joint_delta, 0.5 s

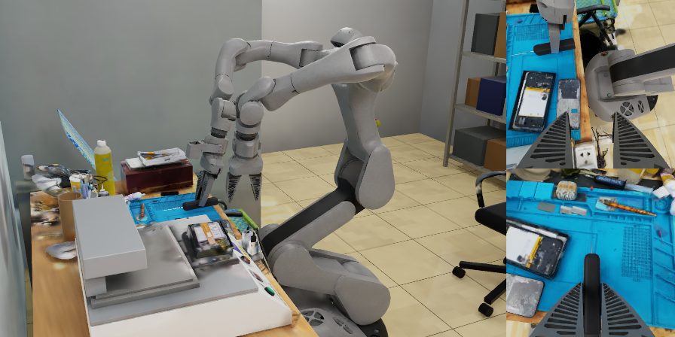R joints 28 -31 -118 -102 155 -16 -57, 536 -40 47, 30 4 -95, 11 -99 0, 29. L joints -58 56 142 -111 -47 22 -53, 449 177 134, -4 -31 -95, -99 11 1, 76. Camera 952 1694 814, -31 -89 -34, -94 33 0

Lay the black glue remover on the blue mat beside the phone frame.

R526559453525533538528495
